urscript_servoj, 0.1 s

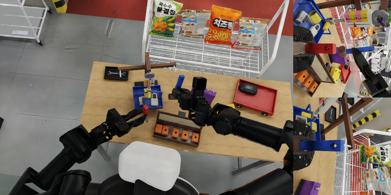R joints 79 -120 -66 -126 -123 2 -43, 520 -100 218, 68 32 -66, 22 -95 -23, 22. L joints 10 47 -13 -139 45 36 -6, 400 47 176, 59 -72 -36, -75 -66 9, 22. Camera -8 16 1328, 39 2 -92, 9 -100 2
servoj([1.3837, -2.0985, -1.1541, -2.2036, -2.1541, 0.0407, -0.7420]) # right
rq_move(195) # right
servoj([0.1726, 0.8214, -0.2243, -2.4189, 0.7869, 0.6283, -0.1022]) # left
rq_move(195) # left

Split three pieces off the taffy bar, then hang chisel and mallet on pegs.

servoj([1.3867, -2.2931, -1.1075, -2.1021, -2.1040, 0.0011, -0.9034]) # right
rq_move(255) # right
servoj([0.2110, 0.7171, -0.1100, -2.5411, 0.9408, 0.8181, 0.2349]) # left
rq_move(255) # left
